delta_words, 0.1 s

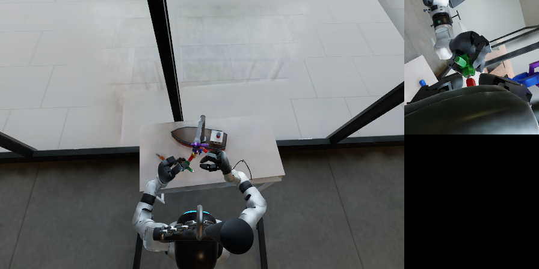R 8 864 263, -99 3 -14, -8 -92 37, 21, tips -29 71 131, -24 94 129, -57 44 58. L -63 875 254, 92 12 37, 16 -98 -10, 24, tips 23 62 121, 23 89 125, 50 34 46. Camera 1100, 1 91 42, 100 -1 0

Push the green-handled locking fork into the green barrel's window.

R right 0 tipaway 0 open 6t500500500i500499500 L left 14 down 4 near 4 tipaway 8 ccw 1 tipleft 8 close 24t500500500i500501500
